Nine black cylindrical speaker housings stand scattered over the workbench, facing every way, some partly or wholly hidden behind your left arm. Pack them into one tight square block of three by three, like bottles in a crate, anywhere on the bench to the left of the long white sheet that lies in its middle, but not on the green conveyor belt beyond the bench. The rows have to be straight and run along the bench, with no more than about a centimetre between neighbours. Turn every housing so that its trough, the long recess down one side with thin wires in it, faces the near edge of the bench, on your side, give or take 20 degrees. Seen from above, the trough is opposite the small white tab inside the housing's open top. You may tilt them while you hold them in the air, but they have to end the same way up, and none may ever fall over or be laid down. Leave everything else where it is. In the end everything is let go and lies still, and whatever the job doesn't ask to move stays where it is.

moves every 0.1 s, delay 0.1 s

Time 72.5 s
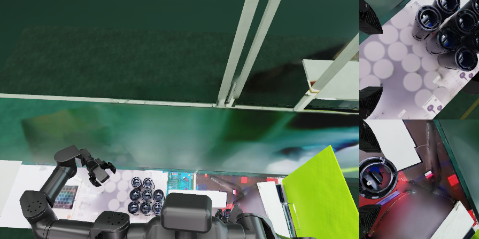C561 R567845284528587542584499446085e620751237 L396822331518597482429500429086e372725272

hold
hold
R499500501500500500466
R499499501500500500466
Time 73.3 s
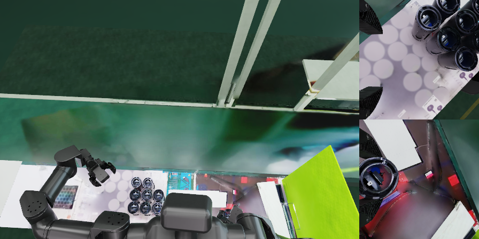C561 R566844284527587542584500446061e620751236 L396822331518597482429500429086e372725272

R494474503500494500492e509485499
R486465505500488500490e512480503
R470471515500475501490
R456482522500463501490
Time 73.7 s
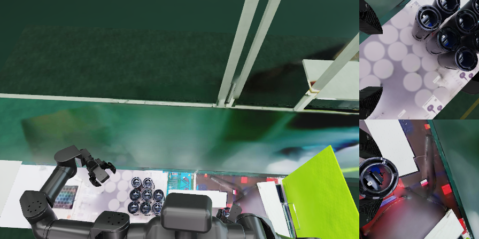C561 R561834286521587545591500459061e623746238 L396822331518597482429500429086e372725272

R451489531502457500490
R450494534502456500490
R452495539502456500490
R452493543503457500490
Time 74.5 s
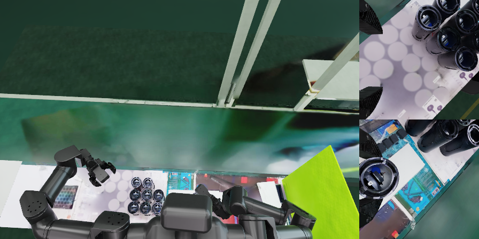C561 R519832307461587529563502578061e617754266 L396822331518597482429500429086e372725272

R451495538503459500490
R452496534502459499490
R451497532502457499490
R450499532503456499490
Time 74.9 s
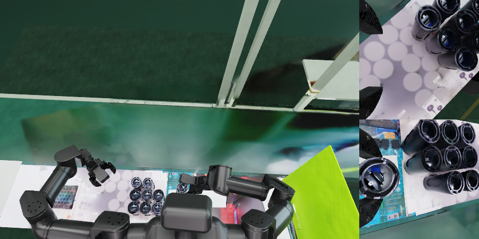C561 R498831320449586501506502600061e603755294 L396822331518597482429500429086e372725272

R453502529503458499490
R456503526502461498490
R465507521502469498490e442495526
R470509516502476499490e449503513
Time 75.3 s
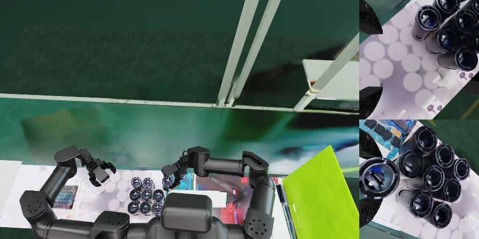C561 R478831329457586473448500585061e581746316 L396822331518597482429500429086e372725272

R481510507500486500490
R488507504500492500490
R497504503500497499490
hold
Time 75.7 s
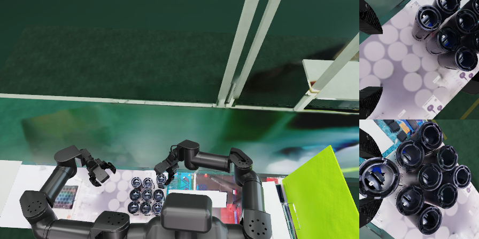C561 R471834332464587466432500573061e567747319 L396822331518597482429500429086e372725272

hold
hold
R498502498
R495504496
R492511493
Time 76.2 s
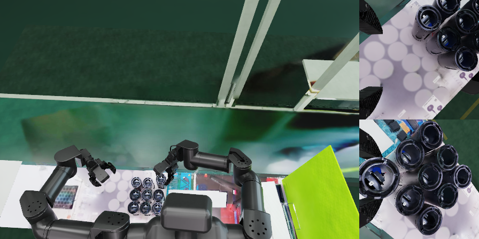C561 R470835332464587466432500573061e566748319 L396822331518597482429500429086e372725272

R491518491
R494520492
R497519495
R500514499
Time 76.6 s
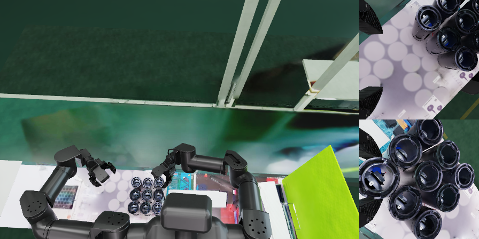C561 R468841329464587466432500573061e562751317 L396822331518597482429500429086e372725272

R500510499e498509494
R499505500e499507495
R498501498
hold
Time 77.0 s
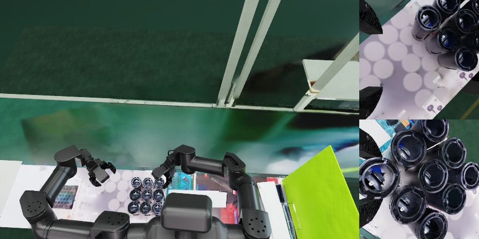C561 R468845329464587466432500573061e561753316 L396822331518597482429500429086e372725272

hold
hold
R500499499500500501526
R500499500500500500526
R500500501500500500520
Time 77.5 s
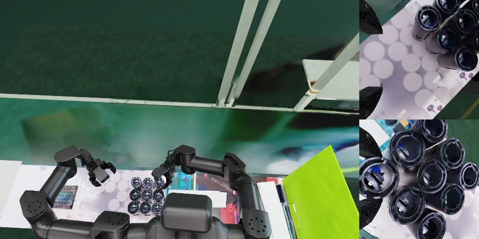C561 R467844329464587466432500573071e561754316 L396822331518597482429500429086e372725272

R501500500500500500508
R501494501
R501488501
R502474502
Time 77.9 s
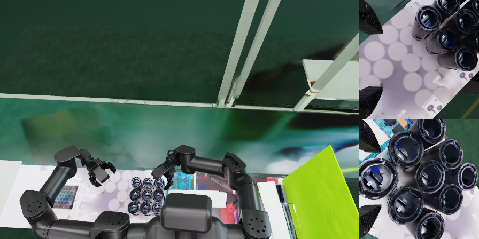C561 R467843328464587466432500573085e562753316 L396822331518597482429500429086e372725272

R502464502
R520462503501504500500e534491501
R538465502501509500500e552492494
R559480501500513501500
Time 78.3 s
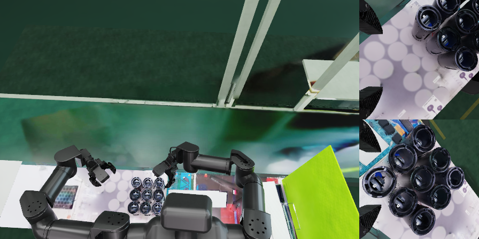C561 R473829329463587468435500576085e572749316 L396822331518597482429500429086e372725272

R568491499500515501500
R573497499499516499500
R568494498500514500500
R555489499500512500500e549490464
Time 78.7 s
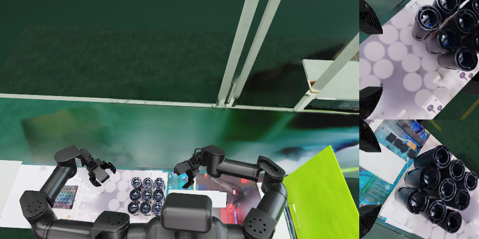C561 R500825329456587476452500588085e599745306 L396822331518597482429500429086e372725272

R544486499500510500500e537490468
R526487498500506500500
R517491500500504500500
R507495499
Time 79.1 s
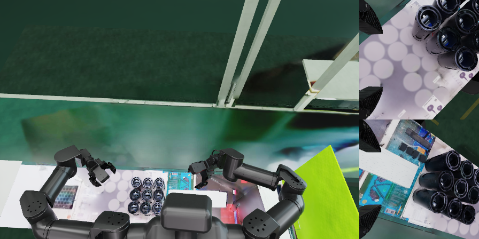C561 R515820329454587481463500593085e612741296 L396822331518597482429500429086e372725272

R504500501
R500501500
hold
hold
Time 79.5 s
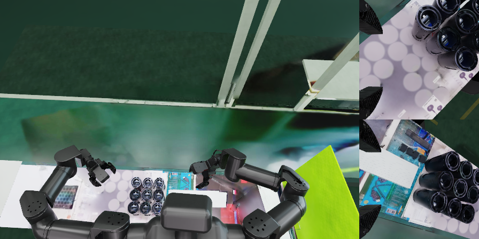C561 R516819329453586482464500593085e614740294 L396822331518597482429500429086e372725272

hold
hold
hold
hold
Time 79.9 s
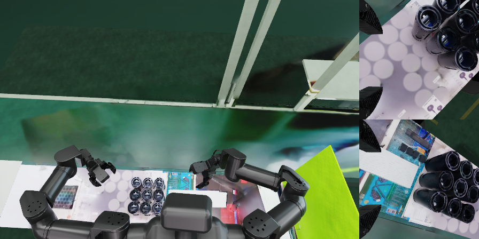C561 R516819329453586482464500593085e614740294 L396822331518597482429500429086e372725272

hold
hold
hold
hold
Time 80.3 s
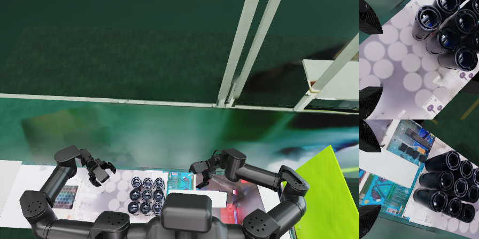C561 R516819329453586482464500593085e614740294 L396822331518597482429500429086e372725272

hold
hold
hold
hold
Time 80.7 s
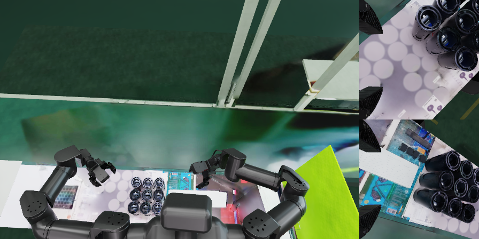C561 R516819329453586482464500593085e614740294 L396822331518597482429500429086e372725272

done
